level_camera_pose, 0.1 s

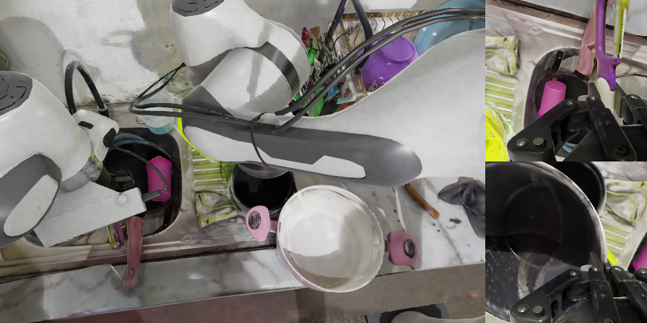R 12 567 342, 14 99 5, -90 15 -41, 5. L -224 591 194, 0 100 0, -92 0 -39, 19. Camera 809, 5 89 45, 100 -6 0
R503642335514599505410515459005 L444648298500600500408500461019

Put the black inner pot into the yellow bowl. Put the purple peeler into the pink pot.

R490647350514598512427519434000 L442648296499600500408499462000
